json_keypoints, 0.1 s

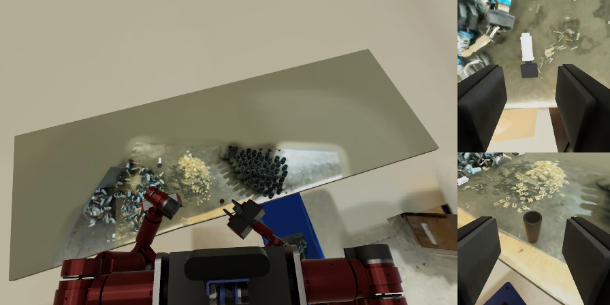R 303 -24 87, 62 61 -50, 70 -71 0, 46. L 313 262 78, 2 0 -100, 20 -98 1, 36. Camera 30 -2 1269, 42 -2 -91, -6 -100 0
{"right": {"points": [229.1, -96.6, 147.4, 279.9, -0.2, 87.3, 326.0, -46.9, 87.3]}, "left": {"points": [310.9, 262.1, 197.9, 318.9, 234.4, 78.0, 307.9, 289.5, 77.7]}}

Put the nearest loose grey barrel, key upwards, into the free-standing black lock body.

{"right": {"points": [228.9, -96.4, 147.5, 279.8, -0.1, 87.4, 325.9, -46.8, 87.4]}, "left": {"points": [292.4, 259.7, 146.8, 307.3, 234.0, 27.2, 292.9, 288.4, 26.9]}}
